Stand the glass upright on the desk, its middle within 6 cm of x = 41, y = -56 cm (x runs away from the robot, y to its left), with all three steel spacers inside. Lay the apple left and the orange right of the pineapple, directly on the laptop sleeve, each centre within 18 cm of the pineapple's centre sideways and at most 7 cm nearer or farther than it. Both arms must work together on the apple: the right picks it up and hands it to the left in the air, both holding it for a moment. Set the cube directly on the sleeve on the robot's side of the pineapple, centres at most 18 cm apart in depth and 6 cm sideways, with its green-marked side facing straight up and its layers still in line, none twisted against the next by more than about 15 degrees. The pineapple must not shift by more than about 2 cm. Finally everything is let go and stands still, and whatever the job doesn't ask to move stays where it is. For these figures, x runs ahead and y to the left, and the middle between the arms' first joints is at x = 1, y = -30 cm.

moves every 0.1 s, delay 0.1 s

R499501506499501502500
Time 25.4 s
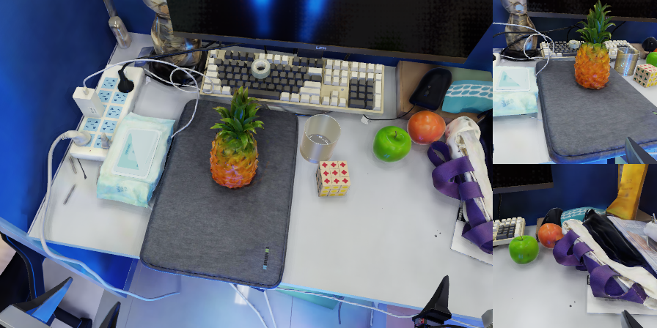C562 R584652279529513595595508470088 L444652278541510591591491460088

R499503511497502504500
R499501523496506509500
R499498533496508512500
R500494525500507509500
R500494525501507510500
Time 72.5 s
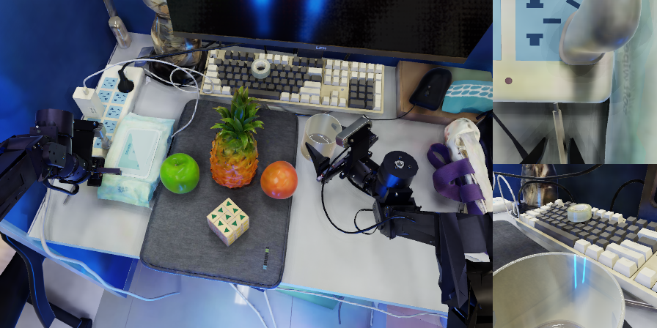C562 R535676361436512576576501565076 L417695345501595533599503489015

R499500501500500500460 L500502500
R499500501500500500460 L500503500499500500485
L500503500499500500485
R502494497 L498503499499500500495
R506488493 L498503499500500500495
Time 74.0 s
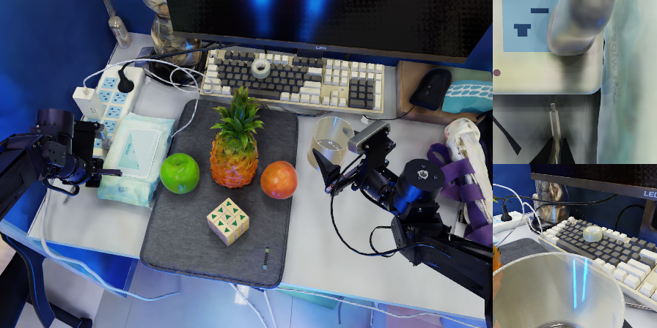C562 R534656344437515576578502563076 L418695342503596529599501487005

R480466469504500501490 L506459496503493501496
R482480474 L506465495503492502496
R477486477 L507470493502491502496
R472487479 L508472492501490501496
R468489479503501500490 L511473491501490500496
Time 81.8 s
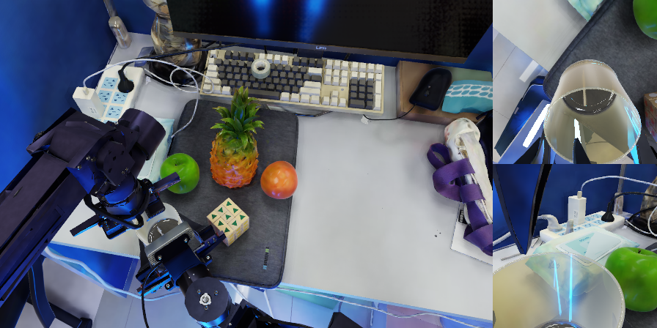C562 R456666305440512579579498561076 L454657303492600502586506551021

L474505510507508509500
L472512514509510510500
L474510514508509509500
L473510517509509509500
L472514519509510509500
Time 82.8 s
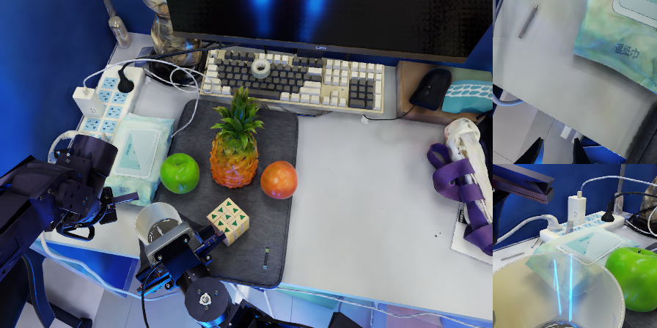C562 R456666305440512579579498561076 L428669313471592526594521528021

L473512520510509510500
L474510519509509509500
L477507518508508509500
L482505516508506507500
L484504513507505507500
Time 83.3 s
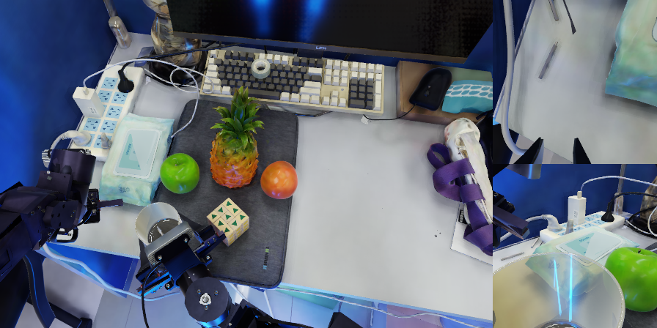C562 R456666305440512579579498561076 L417676319466585539594529518021

L486502512506504506500
L488501510505503505500
L491500508505502504500
L492501507504502503500
L492500507504502503500
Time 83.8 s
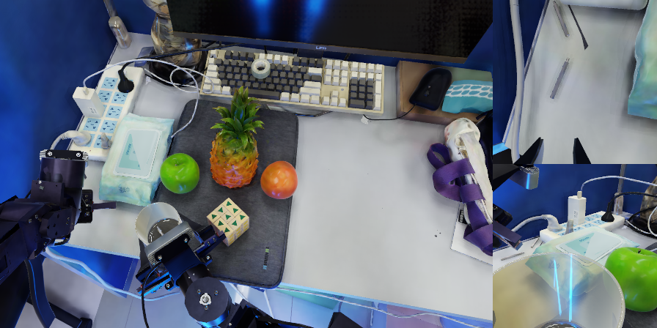C562 R456666305440512579579498561076 L412678322463581546593534514021

L491500508504501503500
L493501507504502503500
L494500506503501502500
L497500504
L499499504
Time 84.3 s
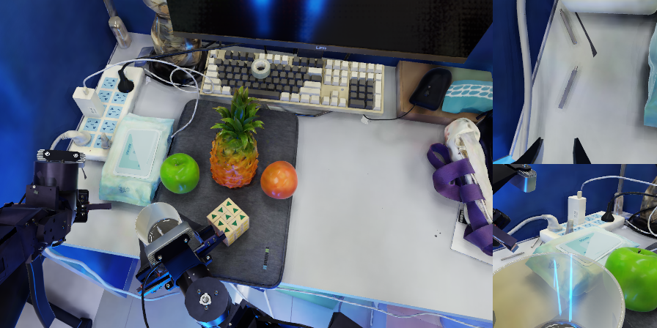C562 R456666305440512579579498561076 L409679324462579549592537512021

L499499504
L499499503
L499499503
L499499503
hold
hold
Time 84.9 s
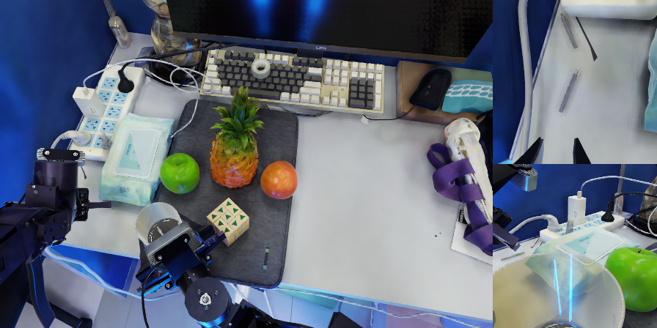C562 R456666305440512579579498561076 L409679325462578550592536513021

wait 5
L498503503
L496507506
L492516512
L490522517
L490524519
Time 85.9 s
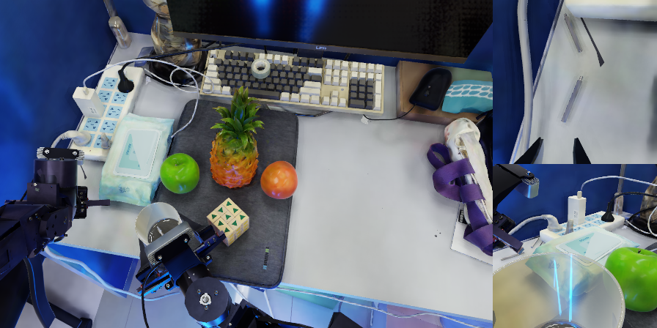C562 R456666305440512579579498561076 L406683328461578549592538514021

L491522519
L495515515
L497510510
L501506506
L502505503
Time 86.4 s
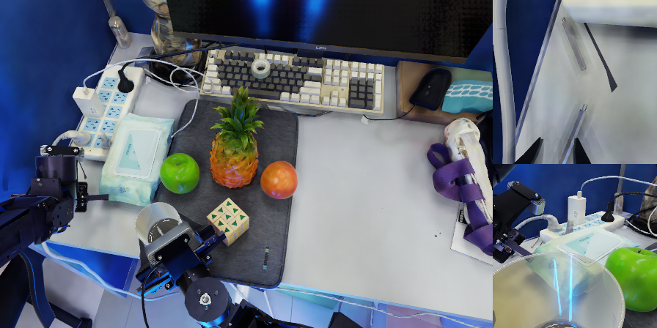C562 R456666305440512579579498561076 L402691334461578549592538514021

L503507501
L503509501
L503510499
L503508499
L503505500
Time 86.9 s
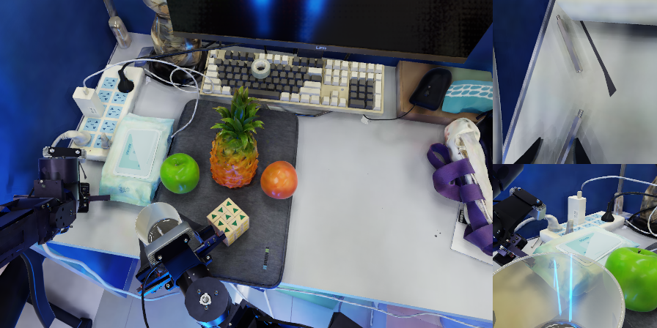C562 R456666305440512579579498561076 L402694335461577550592538514021

L503503499
L503504498500501499479
L502504498500501499479
L503503499500501499490
L503504497
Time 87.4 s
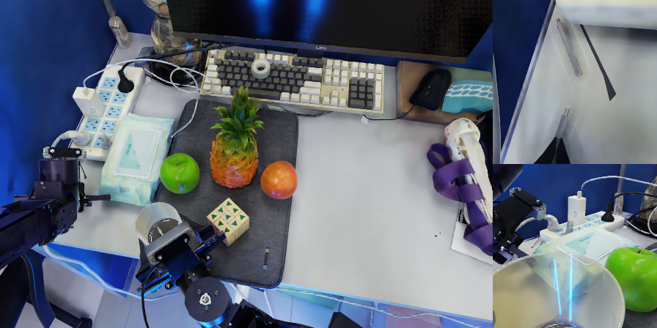C562 R456666305440512579579498561076 L402694335461577551592537514000

L501502499
hold
L501495499
L502490499
L507477493499499499500
L513464490499497498500
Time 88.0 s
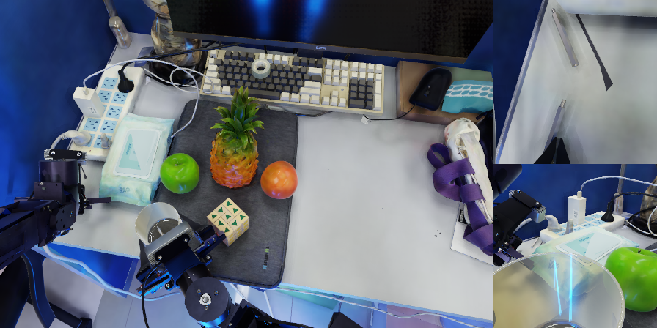C562 R456666305440512579579498561076 L403694333462578549592537513000

L526457486498493494500
L533459480495489492500
L539463475492486489500
L540464474491484488500
L542464473491483488500
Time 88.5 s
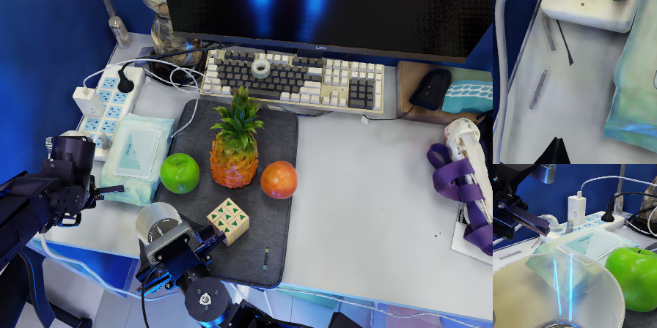C562 R456666305440512579579498561076 L418676327467585540594527521000

L544465472491483487500
L539474474491485488500
L532482476491487490500
L529484479492489492500
L518489486495492495500
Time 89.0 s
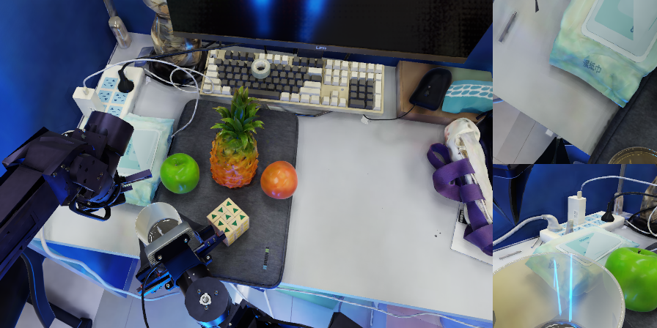C562 R456666305440512579579498561076 L438662317476594523592514537000

L520489486495492495500
L525487485494491493500
L531483482494490492500
L522488485495492494500
L521490485495492495500
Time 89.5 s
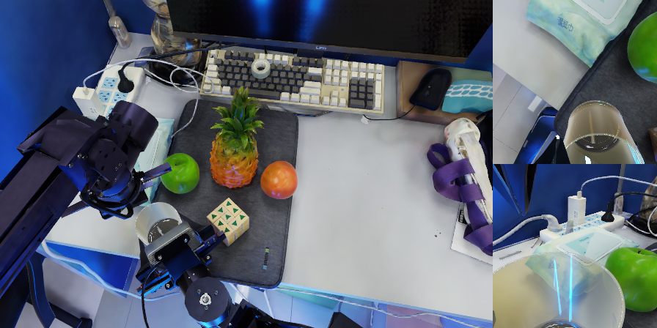C562 R456666305440512579579498561076 L451655311485598514588507547000

L525488484494491494500
L525488485495492494500
L516497487495494495500
L508506491495495497500
L503518495494497497500
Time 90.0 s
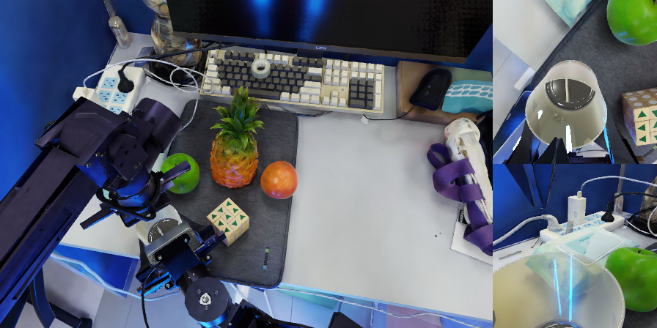C562 R456666305440512579579498561076 L461652306492599507583503555000

L501528497493498496500
L500533500494499496500
L500531501496500496500
L501523501498500497500
L501518501
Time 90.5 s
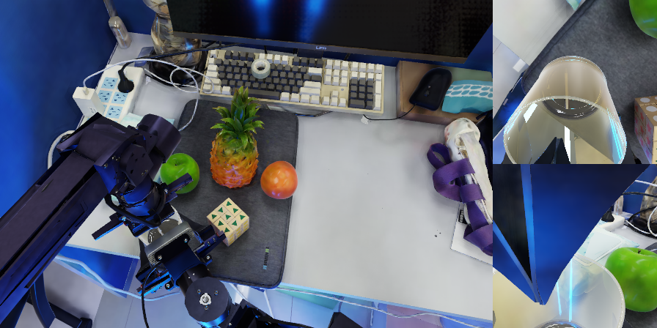C562 R456666305440512579579498561076 L461665304497600497582504557000

L500515500
L499513500
L500509500
L500507500
L499504500
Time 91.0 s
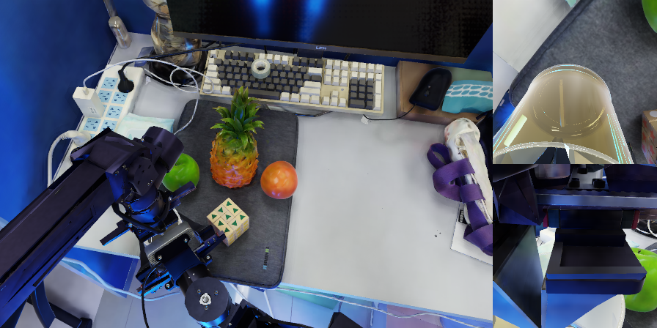C562 R456666305440512579579498561076 L462672304498600497582503557000

L499504500
L499505500
L499505499
L499504500
hold
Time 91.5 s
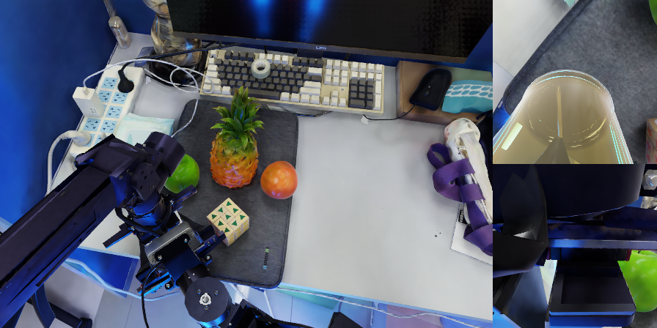C562 R456666305440512579579498561076 L462675304498600497582503557000

hold
L499499499
L499499499
L499499498
L499499499
L499499499
hold
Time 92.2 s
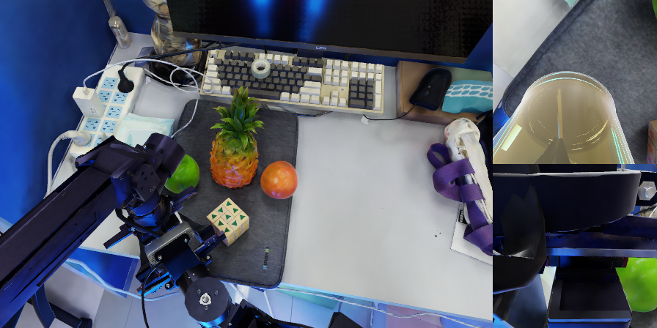C562 R456666305440512579579498561076 L462676304498600497582503557000

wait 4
L500491500
L500483500
L499467501
L498456501500499501500
L489461504501496505500
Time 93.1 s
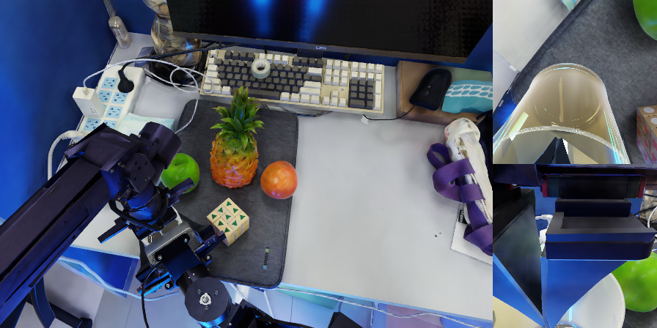C562 R456666305440512579579498561076 L462666305499600498582502557000

L480474507502492509500
L470492513503487513500
L465500518505485514500
L464509520507484514500
L464513521508484515500
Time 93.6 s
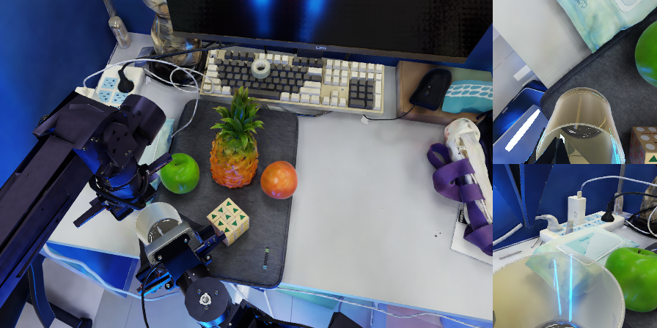C562 R456666305440512579579498561076 L451657311486599503572508569000

L466517522508484515500
L467519522508484515500
L478514514506489510500
L478514514506489510500
L474516517507487512500
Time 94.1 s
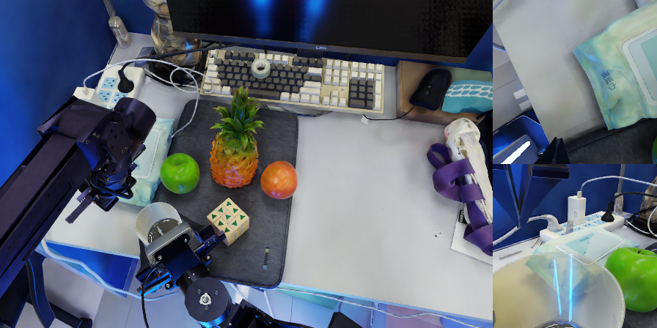C562 R456666305440512579579498561076 L437664319467594508554512583000

L480514514506490510500
L477515514506489511500
L473516516507487512500
L479514513506490510500
L477513513506490510500
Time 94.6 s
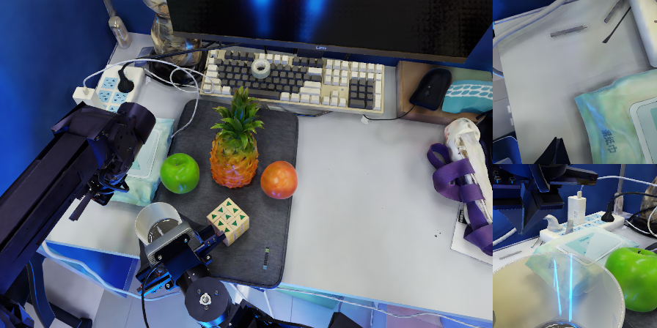C562 R456666305440512579579498561076 L427671325452587508538512592000

L477513514507489511500
L480514513506490511500
L481511511505491510500
L483507511505492509500
L485508509504493508500
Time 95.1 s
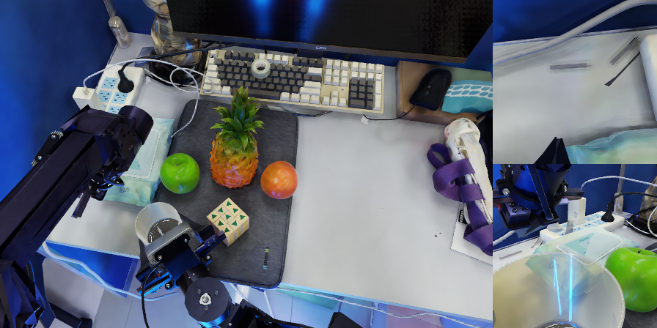C562 R456666305440512579579498561076 L419676330441580507523508597000

L486507506503494507500
L489505505503496506500
L491503504502497505500
L492503505502497505500
L491504505502497505500
